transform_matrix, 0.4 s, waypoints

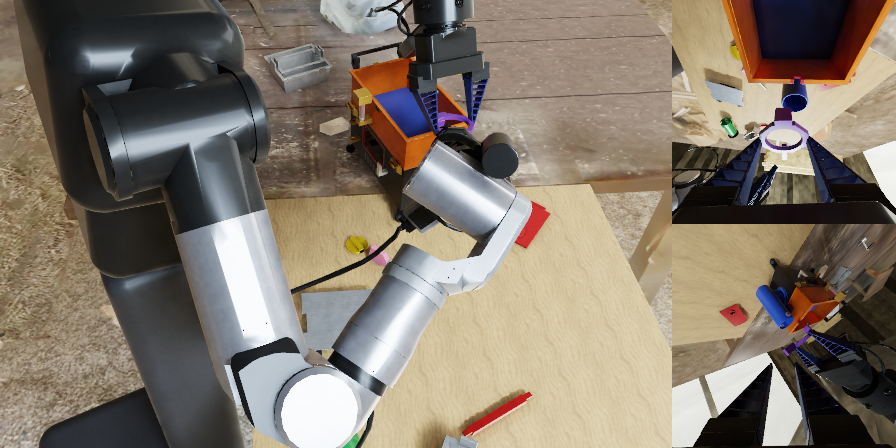R 400 -165 278, 52 65 -56, -37 76 54, 34. L 436 -71 253, -7 -41 -91, 100 -5 -6, 64. Camera -108 -718 895, 32 61 -73, 89 -46 0
right matrix: -0.770 -0.367 0.522 0.400 0.077 0.759 0.647 -0.165 -0.633 0.538 -0.556 0.278; gripper: 0.034
left matrix: 0.021 0.997 -0.074 0.436 0.912 -0.049 -0.407 -0.071 -0.410 -0.059 -0.910 0.253; gripper: 0.064

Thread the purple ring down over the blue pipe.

right matrix: -0.774 -0.363 0.520 0.401 0.076 0.761 0.644 -0.165 -0.629 0.538 -0.561 0.275; gripper: 0.033
left matrix: 0.056 0.998 -0.021 0.452 0.962 -0.060 -0.266 -0.065 -0.267 -0.005 -0.964 0.220; gripper: 0.023
